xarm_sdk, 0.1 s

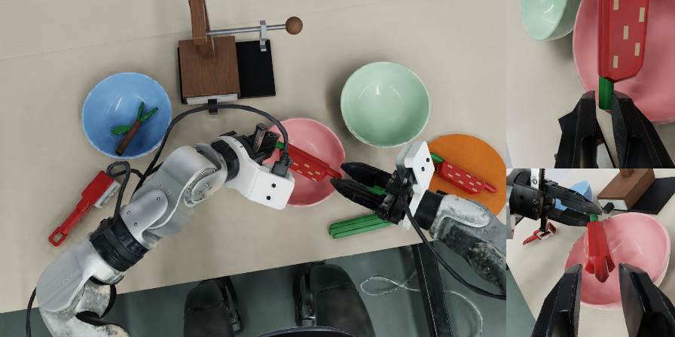R 254 -110 96, 53 80 -28, 61 -59 -53, 27. L 317 -22 82, 34 -65 -68, -63 38 -68, 10. Camera 146 27 816, 19 -2 -98, -12 -99 0
right.set_servo_cartesian([253.8, -109.5, 95.7, -117.6, -53.3, -10.6])
right.set_gripper_position(284)
left.set_servo_cartesian([316.8, -21.9, 82.1, -135.3, -16.3, -136.6])
left.set_gripper_position(101)

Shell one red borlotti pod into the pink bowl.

right.set_servo_cartesian([254.7, -111.7, 93.7, -118.1, -52.9, -11.0])
right.set_gripper_position(287)
left.set_gripper_position(0)
